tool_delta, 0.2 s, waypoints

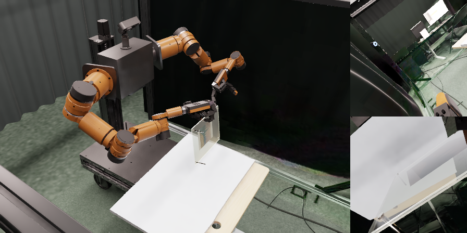R 193 1077 1521, 28 95 -14, -91 31 28, 0, tips -101 -88 133, -88 -100 135, -55 -95 107, -37 -90 43, -19 -109 35. L 406 1170 1982, 77 37 -51, -55 0 -83, 151, tips -94 46 167, -183 208 115, -159 232 111, -37 91 43, -19 109 35. Camera 1351, 0 56 83, 100 0 0

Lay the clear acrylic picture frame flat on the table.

R487508505500502495500t500500500i500500498m500499502r499500499l500500500 Li500500501m500500500r500500499l500500500
